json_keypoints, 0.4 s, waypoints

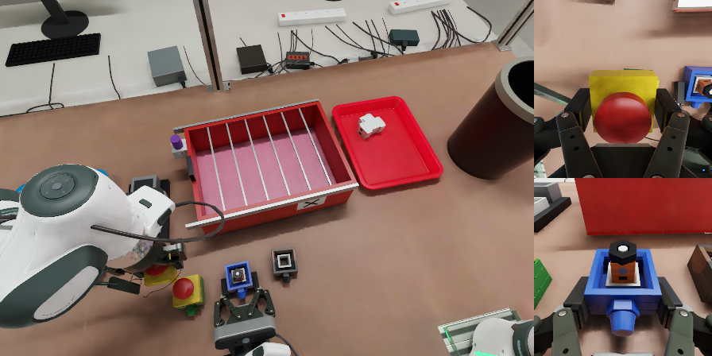R 286 38 14, 94 0 -35, -1 -100 0, 63. L 320 189 161, -1 3 -100, 2 -100 -3, 63. Camera 143 -7 790, 47 -10 -88, -22 -98 -1
{"right": {"points": [173.7, 38.2, 56.3, 286.4, 79.3, 14.5, 285.9, -3.9, 14.3]}, "left": {"points": [320.5, 184.6, 281.0, 320.8, 147.4, 159.6, 319.1, 230.3, 162.5]}}

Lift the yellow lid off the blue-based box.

{"right": {"points": [174.3, 38.2, 54.5, 286.9, 59.4, 13.1, 286.8, 16.5, 13.0]}, "left": {"points": [315.3, 196.2, 272.3, 315.7, 175.5, 152.3, 316.0, 217.8, 152.4]}}
